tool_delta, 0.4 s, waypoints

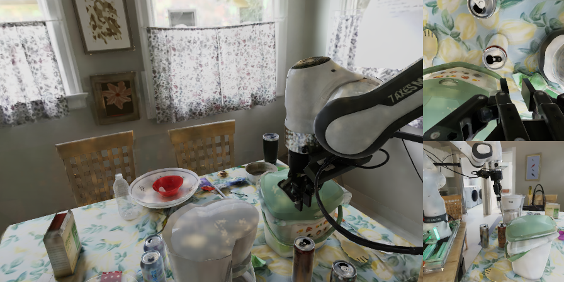R 198 398 556, 6 99 14, -90 11 -41, 22. Camera 710, -2 37 93, 100 7 0

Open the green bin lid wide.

R471421566517477529478
